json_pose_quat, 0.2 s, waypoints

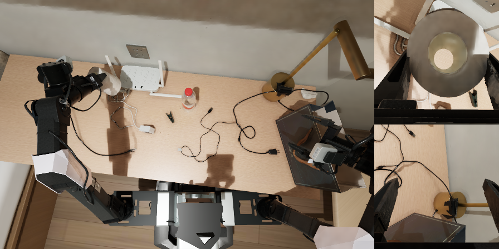R 281 -298 331, 57 59 -57, 78 -18 60, 91. L 495 374 248, 69 -8 -72, 26 -90 35, 69. Camera 185 39 865, 22 0 -98, 0 -100 0
{"right": {"position": [0.281, -0.298, 0.331], "rotation": [0.000, 0.611, 0.641, 0.464], "gripper": 0.091}, "left": {"position": [0.495, 0.374, 0.248], "rotation": [0.119, 0.907, 0.189, 0.357], "gripper": 0.069}}

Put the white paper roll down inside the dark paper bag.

{"right": {"position": [0.286, -0.264, 0.321], "rotation": [-0.081, 0.607, 0.625, 0.484], "gripper": 0.092}, "left": {"position": [0.479, 0.339, 0.268], "rotation": [0.168, 0.898, 0.186, 0.362], "gripper": 0.028}}
